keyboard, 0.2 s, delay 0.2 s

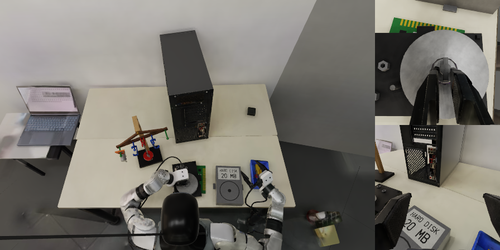R 256 962 365, -53 8 85, 85 -4 53, 81. L -39 1065 335, 62 78 10, 16 0 -99, 12. Camera 1147, -2 85 53, 100 3 0

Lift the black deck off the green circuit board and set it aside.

L> a22 f2 s3 q5 x12
